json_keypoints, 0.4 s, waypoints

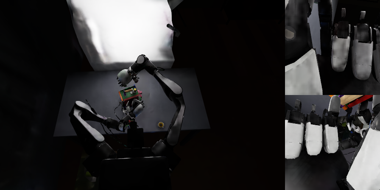R 471 22 216, -22 -27 -94, 29 -94 20, 58, tips 37 117 72, 41 33 79, 24 76 9, 40 74 -4, 55 72 -17. L 374 16 113, 69 21 -70, 35 -93 7, 20, tips 32 -94 72, 32 -47 74, 19 -71 12, 33 -72 -1, 47 -71 -13. Camera -169 -33 1194, 48 -3 -88, -4 -100 1
{"right": {"points": [497.4, 54.6, 328.4, 460.2, 58.6, 208.0, 482.6, -14.1, 223.7], "thumb": [37.0, 116.5, 72.3], "index": [41.1, 32.8, 79.5], "middle": [23.8, 75.8, 8.7], "ring": [40.0, 74.4, -4.0], "little": [54.8, 72.5, -16.9]}, "left": {"points": [292.0, -9.2, 196.5, 381.5, -3.2, 114.3, 367.2, 34.5, 111.5], "thumb": [31.7, -93.8, 72.1], "index": [32.2, -46.8, 73.8], "middle": [18.8, -71.1, 11.6], "ring": [33.1, -72.0, -1.0], "little": [47.2, -71.1, -13.4]}}

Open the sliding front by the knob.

{"right": {"points": [471.0, -12.0, 339.9, 449.3, 25.5, 219.8, 485.9, -53.6, 220.2], "thumb": [36.7, 118.4, 72.4], "index": [41.0, 31.5, 79.6], "middle": [23.8, 75.8, 8.8], "little": [54.9, 72.5, -16.8]}, "left": {"points": [292.0, -9.3, 196.6, 377.9, 6.3, 113.7, 370.8, 24.9, 112.3], "thumb": [31.7, -94.1, 72.2], "index": [32.2, -46.4, 74.0]}}
